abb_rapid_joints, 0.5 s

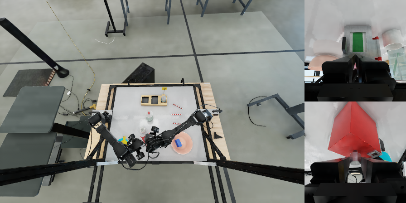R joints 29 128 109 -41 26 37, -196 59 113, 18 60 -78, -96 26 -2, 20. L joints -48 117 83 -47 -40 -75, -231 106 88, 34 -58 -74, 86 51 1, 0. Camera -295 0 1026, 42 2 -91, 0 -100 -3
T_ROB_R: MoveAbsJ [29.3,128.3,109.3,-40.8,26.5,36.5], vmax, fine, tool0;
T_ROB_R: g_MoveTo 20.0;
T_ROB_L: MoveAbsJ [-47.8,116.9,82.6,-47.0,-40.4,-75.5], vmax, fine, tool0;
T_ROB_L: g_MoveTo 0.0;

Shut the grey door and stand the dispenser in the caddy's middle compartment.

T_ROB_R: MoveAbsJ [29.3,128.5,109.3,-39.8,26.5,36.6], vmax, fine, tool0;
T_ROB_R: g_MoveTo 0.0;
T_ROB_L: MoveAbsJ [-49.2,116.7,83.1,-49.3,-41.3,-78.1], vmax, fine, tool0;
